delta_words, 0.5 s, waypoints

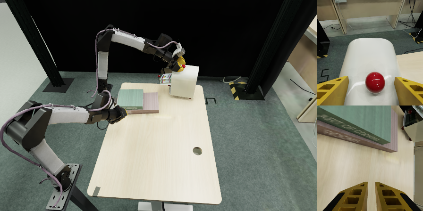R -192 736 639, 52 66 54, 75 -66 8, 8. L 147 614 934, 85 48 -21, -24 0 -97, 62. Camera 836, 0 72 70, 100 0 0

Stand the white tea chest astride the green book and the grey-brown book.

R right 0 tipaway 0 open 1 L left 1 near 4 tipaway 0 close 62
